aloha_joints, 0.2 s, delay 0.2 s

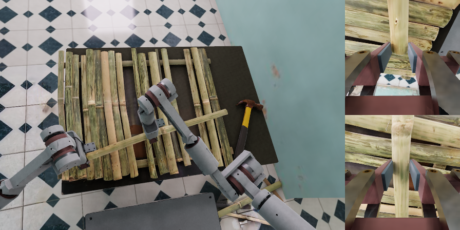R joints 146 -113 -115 -54 3 116 110, 478 3 69, 3 -12 -99, -97 -24 0, 28. L joints -114 -74 142 -118 -32 116 12, 416 242 68, 1 -2 -100, -97 -24 0, 29. Camera 256 90 873, 34 -21 -92, -15 -97 17
[-1.998, -1.300, 2.486, -2.055, -0.567, 2.029, 0.215, 0.37, 2.555, -1.967, -2.016, -0.950, 0.059, 2.019, 1.921, 0.36]

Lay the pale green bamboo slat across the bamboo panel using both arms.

[-1.982, -1.238, 2.482, -2.014, -0.577, 1.932, 0.364, 0.00, 2.520, -1.979, -2.048, -0.933, 0.062, 1.989, 2.047, 0.00]
